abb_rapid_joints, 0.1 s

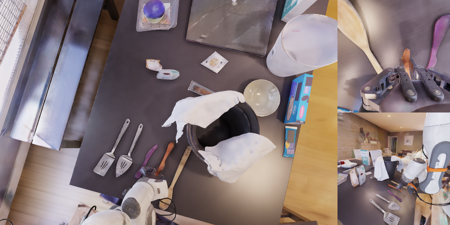R joints 56 25 -41 -166 -9 205 40, 400 57 37, 36 -9 -93, 19 98 -1, 20. Camera 519 72 1431, 10 5 -99, 47 -88 0
MoveAbsJ [55.7,24.6,-41.5,-166.1,-9.0,204.6,39.9], vmax, fine, tool0;
g_MoveTo 19.7;

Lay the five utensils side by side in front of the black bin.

MoveAbsJ [54.1,26.4,-40.5,-165.3,-10.0,205.5,39.5], vmax, fine, tool0;
g_MoveTo 35.5;
